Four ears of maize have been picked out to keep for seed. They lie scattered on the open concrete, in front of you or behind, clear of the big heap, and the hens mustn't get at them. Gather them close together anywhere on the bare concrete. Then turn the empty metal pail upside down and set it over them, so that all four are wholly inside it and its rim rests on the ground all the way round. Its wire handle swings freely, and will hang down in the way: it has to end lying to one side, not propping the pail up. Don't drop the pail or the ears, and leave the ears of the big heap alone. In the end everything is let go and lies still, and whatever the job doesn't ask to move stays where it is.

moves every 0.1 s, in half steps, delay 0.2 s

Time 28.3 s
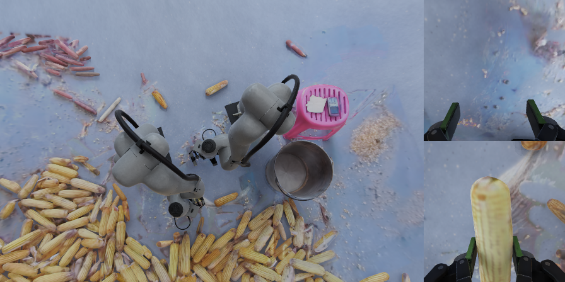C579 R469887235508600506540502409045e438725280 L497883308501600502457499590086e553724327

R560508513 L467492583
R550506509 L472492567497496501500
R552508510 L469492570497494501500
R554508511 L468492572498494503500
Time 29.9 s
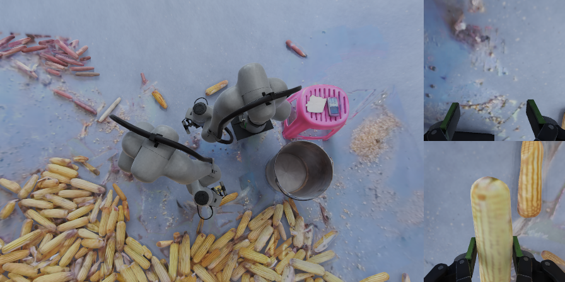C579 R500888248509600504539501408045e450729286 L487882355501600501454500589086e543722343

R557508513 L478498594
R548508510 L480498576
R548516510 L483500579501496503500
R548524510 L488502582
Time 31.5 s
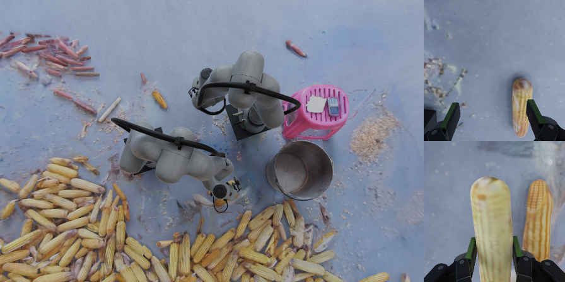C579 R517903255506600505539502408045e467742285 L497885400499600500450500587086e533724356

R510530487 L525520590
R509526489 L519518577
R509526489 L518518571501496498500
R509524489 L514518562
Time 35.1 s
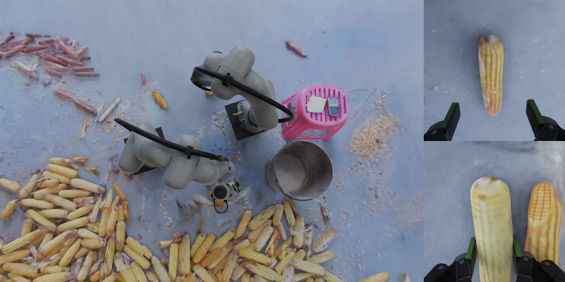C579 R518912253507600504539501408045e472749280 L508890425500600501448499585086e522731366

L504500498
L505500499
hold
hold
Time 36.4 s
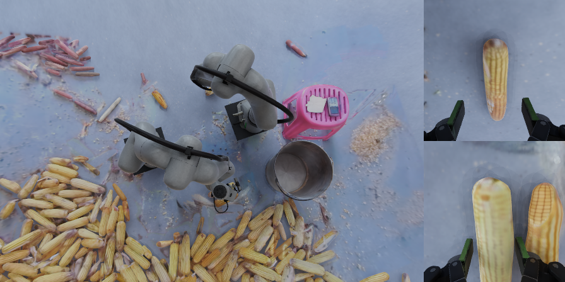C579 R519912253508600503539500408057e472749280 L509894422497600499449499586076e519734369

R495428504501496503529 L501578514504498493500
R494402506501494503529 L499572513504498493500
R489388514502492504527 L499564513503498495500
R477380531504484505517 L498558511503500495500
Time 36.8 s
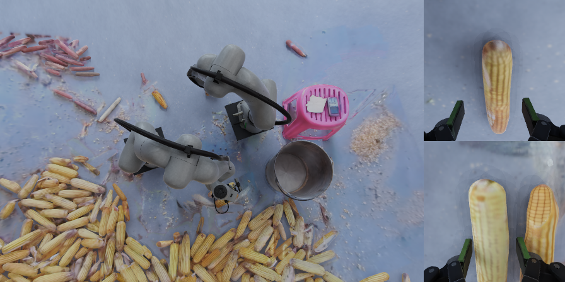C579 R521908251508600502540498408068e471747282 L509902422498600499448499586077e513739371

R465380547506478506508 L499554509
R456382558505474508500 L499552509
R456412550505482508500 L499544506
R449432570503482507500 L500536504
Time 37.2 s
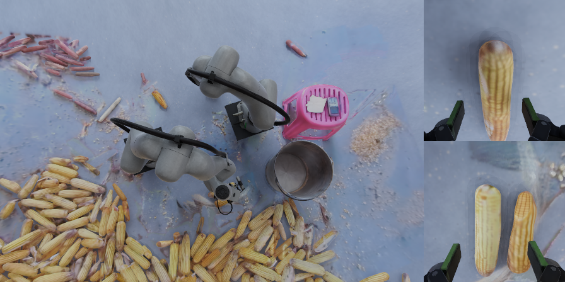C579 R522894252509600502550498414086e464738288 L509906423499600500448499586077e509744373

R441450586503480507500 L500528504
R437458602502476508500 L498524503
R443466583502482508500 L499522502
R445470584501484505500 L499520502499500497492
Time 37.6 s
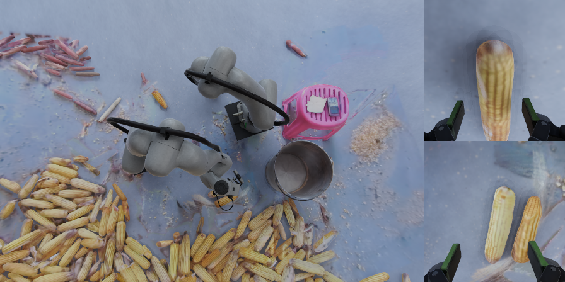C579 R519886263507600504561498421086e456731293 L509908424499600500448499586077e507747374

R444476585501484505500 L501520503499500497492
R441480595500480504500 L501516503501500498494
R448482579501484503500 L502510501
R448484583501486503500 L502504501501500498460
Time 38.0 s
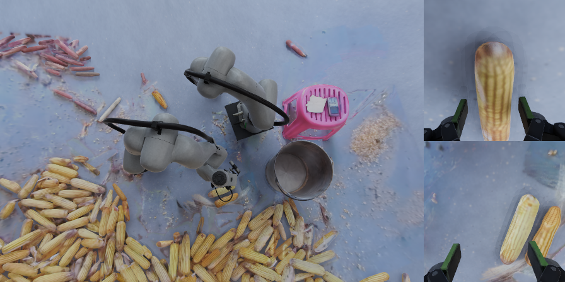C579 R514885274505600504569500428086e452728297 L509911424500600500448500586068e506748374

R446484586501486503500 L499498502501500498460
R445484595499484502500 L499494502500500500460
R452484581499488502500 L498494499500500500460
R451482582499486502500 L499494497500500500460
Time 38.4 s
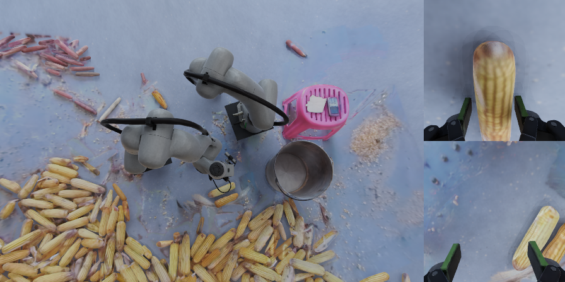C579 R511885283505600505574500433086e449726300 L509912424500600501448500586048e505749374

R447482585499486502500 L502494497500500500460
R443484592499484502500 L502494497500500500460
R449484574501488503500 L502494497500500500460
R447484578501488503500 L502494497
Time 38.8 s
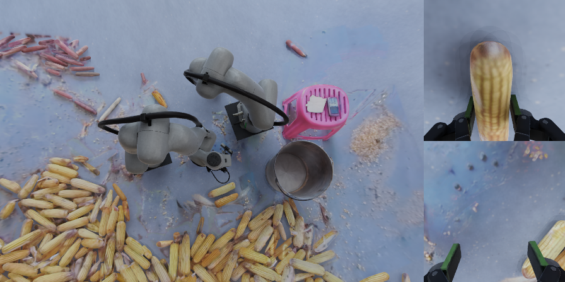C579 R506885296504600505581500441086e447725304 L509912424500600501448499586045e505749374

R445484579499486502500 L502494497
R442484589499484502500 L500494496
R447486573499488502500 L500494496
R446486575499486502500 L499494497
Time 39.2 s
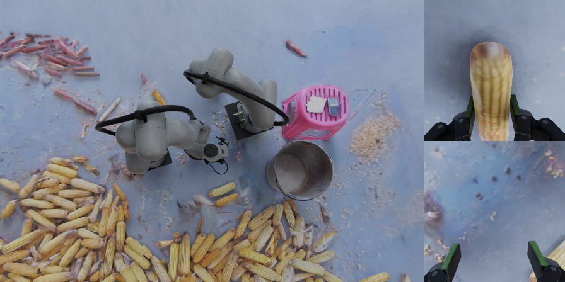C579 R503885306503600505585500447086e444724307 L509912424501600501448499586045e505749374

R444486574499484502500 L498496496
R441486583499482502500 L497496498
R448486567499486502500
R444486569499484502500
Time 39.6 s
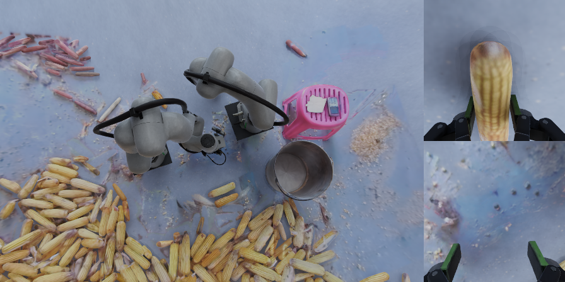C579 R498885318503600505590500456086e442723310 L509911424500600501448499585045e505749374

R442486570497482501500
R438488580496480502500
R444488562497486501500
R443488564499484502500
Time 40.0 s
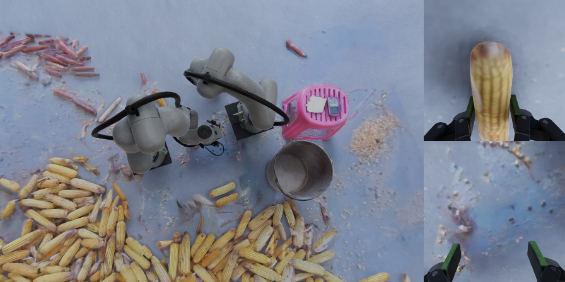C579 R493884330502600505594500466086e440722314 L508911424500600501448499585045e505748374

R440488564499482502500
R435488573497478501500
R443488557497484501500
R440488557497482501500 L502492501
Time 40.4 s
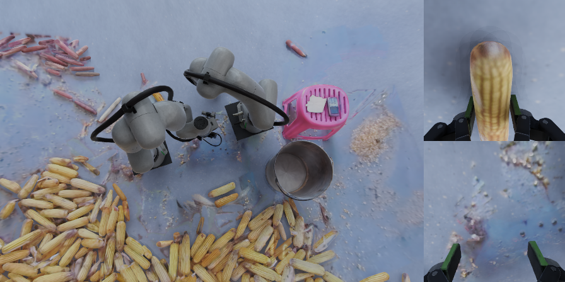C579 R488884340501600505597500476086e438722316 L508911424500600501448499586045e505748374

R439488559497480501500 L502484501
R434488568496476500500 L502474501
R444488550495482501500 L500474500
R439490552496482502500 L498462499
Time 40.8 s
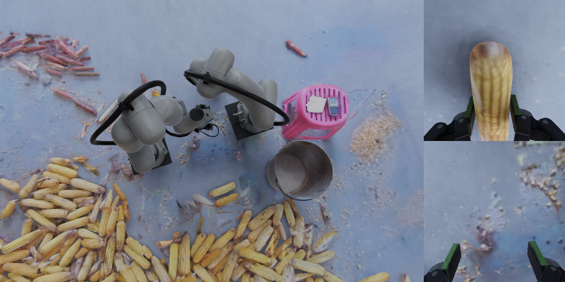C579 R482884351501600505599500487086e436722319 L509910424501600501448500585045e506748374

R438490554496480502500 L498452499
R431492561496476502500 L499442497
R442492547495480501500 L499450497
R437494546495480501500 L499450495
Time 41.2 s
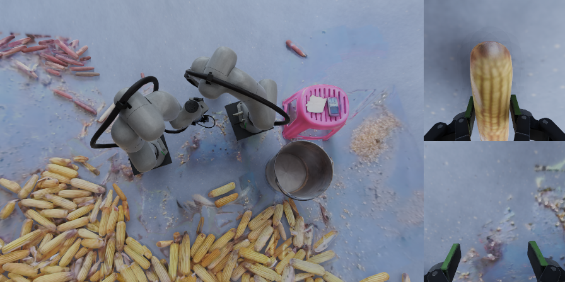C579 R476884361500600505600500500086e434722322 L509905424502600501448500585045e509744372

R433498546495480501500 L501450494
R426500554493478503500 L502446497
R437500539493484503500e491500507 L500456496
R434504540493484503500e495502509 L500462493
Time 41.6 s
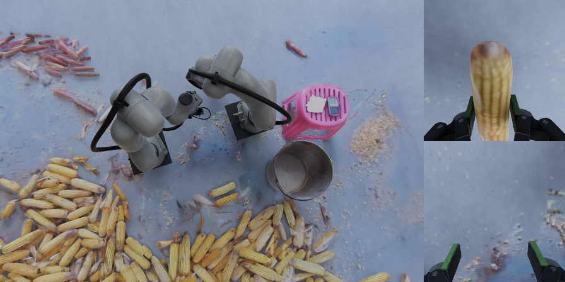C579 R468883370501600505599499512086e432722324 L509899425502600502448500585045e514738370

R431508538492482502500 L498468492
R425512539492480502500 L501470494
R439512528492486502500 L500476496
R433512530492486502500 L499484495
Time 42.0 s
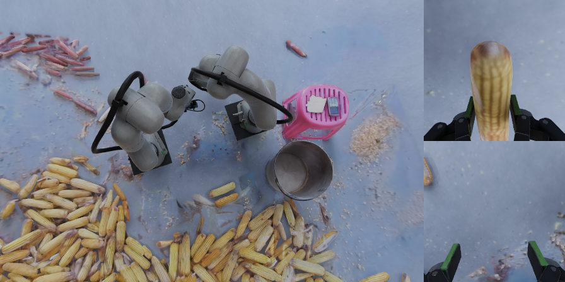C579 R458884379500600505597499524086e431723327 L509894424502600502448499585045e519734368

R428512531490484501500 L498490496
R419512538490480501500 L498494499
R434512524491486499500 L500496500
R434512524491486499500
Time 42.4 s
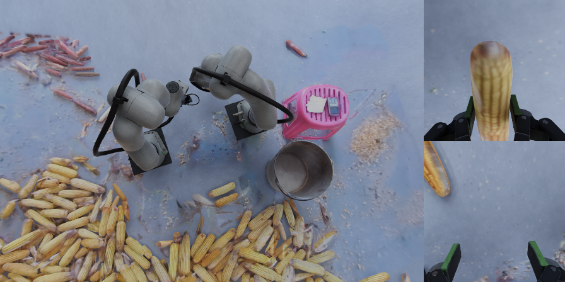C579 R448885387499600505594499534086e430724331 L509893424501600502448499585045e520733367

R433514523489486498500
R425516527489482498500 L497498498
R443514517489488498500 L497498498
R440516518490488497500
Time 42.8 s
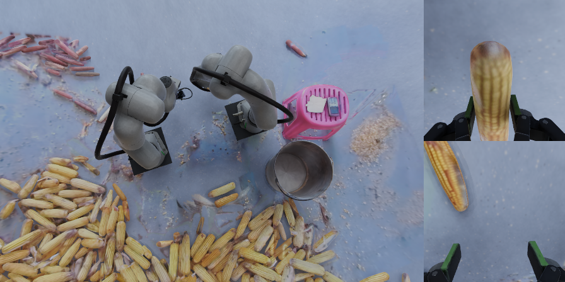C579 R439886393498600505591499542086e429725334 L509892424501600501448499586045e521732367

R439516517490486497500
R431518522490484497500
R445516514490488497500
R449514511490490497500
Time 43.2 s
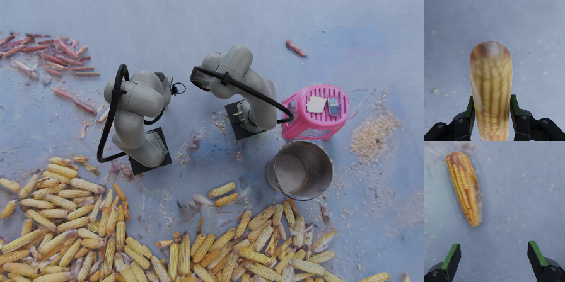C579 R428887399498600505587500550086e427727339 L509892424500600501448499586045e521732367

R456514507490492494500
R460514504490492494500
R464512502490492494500e491508518
R473512498491494495500e496508514
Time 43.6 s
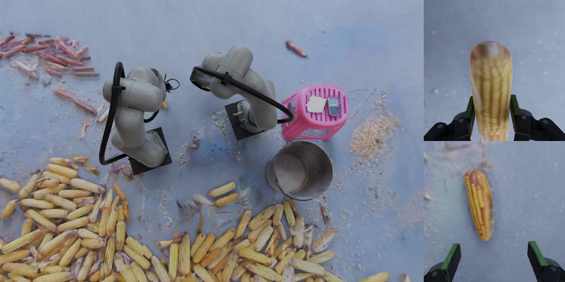C579 R420888403497600504583500555086e425728343 L509892424500600501448499586045e521732367

R485510493491496495500
R489508491491498495500
R490508489492498493500
R488506488492498493500
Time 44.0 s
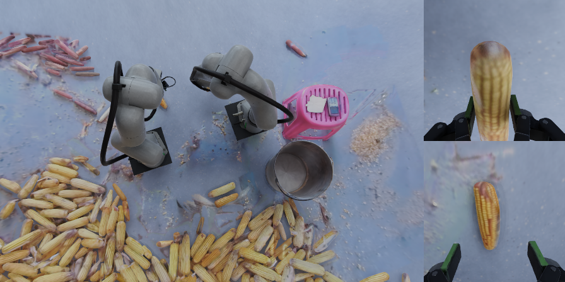C579 R416889406497600503581501558086e425730345 L509892424500600501448499586045e521732367

R487506487492498493500
R487506487492498493500
R492506486492498493500
R496506484491500492500
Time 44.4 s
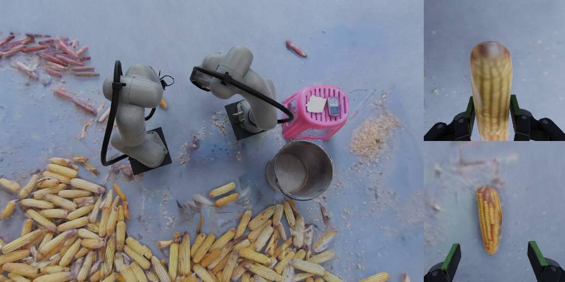C579 R413890407497600504580501560086e424730346 L509892424500600501448499586045e521732367

R501504482491502492500
R504504481492502493500
R505504480492502493500
R506504478492502493500
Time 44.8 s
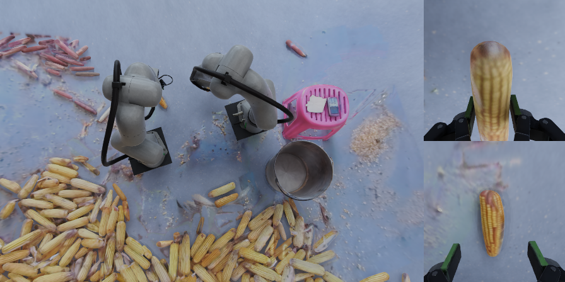C579 R412890408497600503579501561086e424731347 L509892424500600501448499586045e521732367

R506502483494502494500
R506500490496502495500
R506498494
R505496499
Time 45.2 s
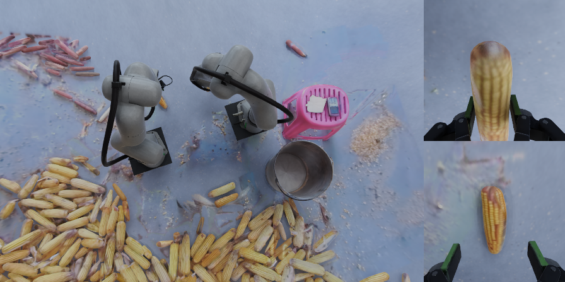C579 R412891405499600500580501561086e424731347 L509892424500600501448499585045e521732367

R503496499
R503494499
R500494500
R500494500
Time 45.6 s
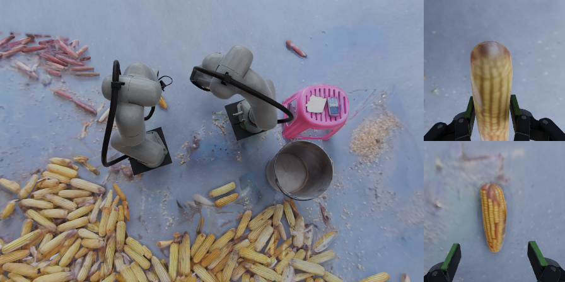C579 R413891405500600500580500560086e423730347 L509892424500600501448499585045e521732367

R501496498
hold
hold
hold
hold
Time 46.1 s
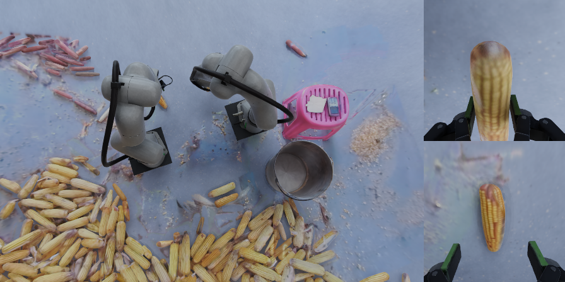C579 R413891405500600500580500560086e423730347 L509892424500600501448499585045e521732367

hold
hold
hold
hold
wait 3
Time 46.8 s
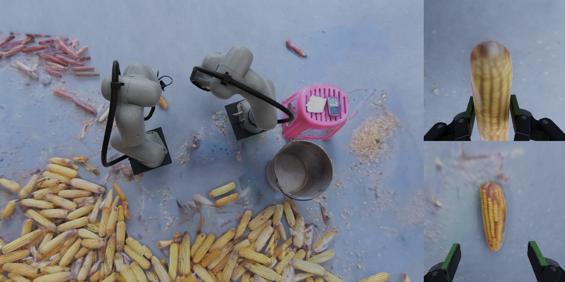C579 R413890405500600500580500560085e423730347 L509892424500600501448500585045e521732366

R498518503500500500490 L487496483
R498538503500500500490 L476492467
R497552505502500501493 L460486443
R493566508 L450482424500504500490
R493572512500500504500 L446476414
R493568515 L447472410499506502490
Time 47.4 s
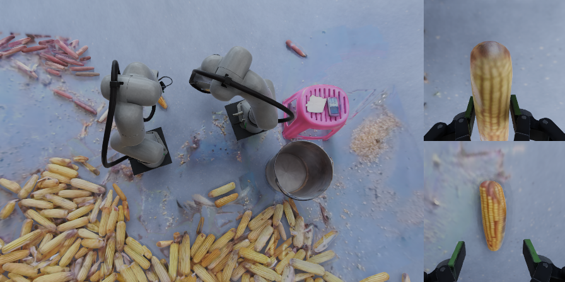C579 R413894404501600500579499561076e422732350 L504892417501600501447500585045e521732362

R496564519 L451470410501506503490
R498558520 L452468408501508503490
R497548517 L466472428500508504490
R498548515 L469474428501508505490
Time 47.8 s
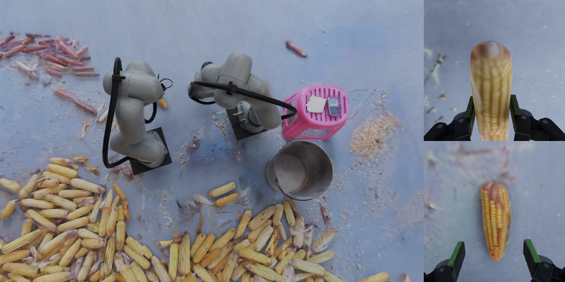C579 R413900404501600499579500561077e422736355 L497890406502600500447501585045e524730356

R499548513 L469474423501508505490
R499552513 L466474417502508504490
R499546513 L470478429501506503490
R497548512e513544540 L472478422500506504490
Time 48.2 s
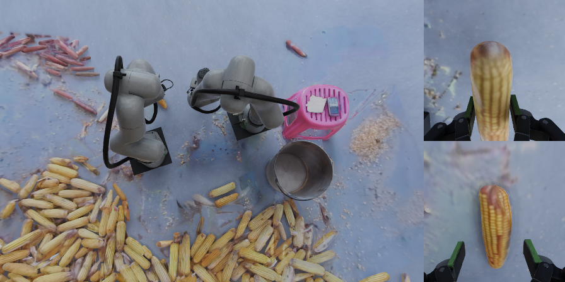C579 R413904404500600499579500561077e422739358 L492887396502600500449501586045e528728351

R499548513e513544540 L476480420500506504490
R500548512 L475478410500508504490
R503544511 L480480425500506504490
R501538510 L483482420500508504490
